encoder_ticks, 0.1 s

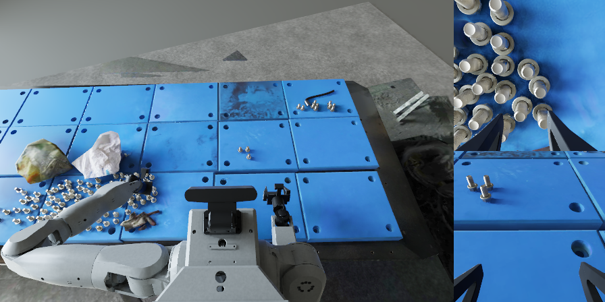R joints 31 -4 -3 125 -5 -27 0, 442 -254 159, 92 0 -40, 0 -100 0, 89. L joints 57 85 -90 -112 102 41 -27, 447 435 145, 27 -2 -96, -15 -99 -2, 39. Camera -90 -26 1371, 54 2 -84, 0 -100 -2
2402,1997,2009,3469,1990,1737,2052,89,2700,3018,1028,771,3214,2516,1738,39

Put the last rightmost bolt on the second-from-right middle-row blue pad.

2401,1996,2006,3468,1988,1736,2054,89,2695,3006,1025,773,3200,2502,1754,40
